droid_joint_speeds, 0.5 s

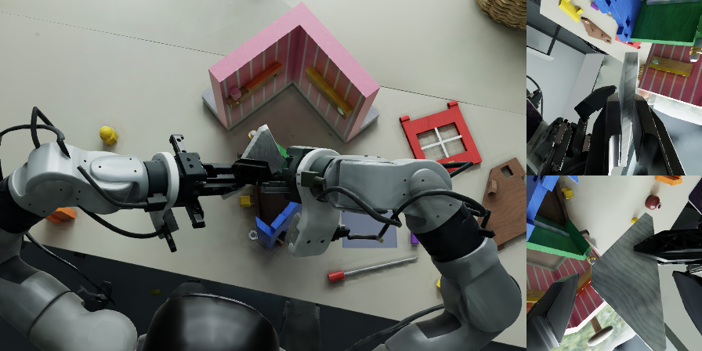R joints -97 -60 56 1 8 -49 67, 260 -1 263, 17 62 -77, -30 78 56, 82. L joints -73 80 -30 -22 45 -61 -14, 245 35 244, 34 -76 -55, 77 56 -31, 8. Camera 77 -32 936, 25 5 -97, 20 -98 0

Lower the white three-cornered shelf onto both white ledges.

[-0.12, -0.14, 0.00, 0.13, 0.32, -0.17, 0.23, 0.01, 0.00, 0.00, 0.00, 0.00, 0.00, 0.00, 0.00, 1.00]
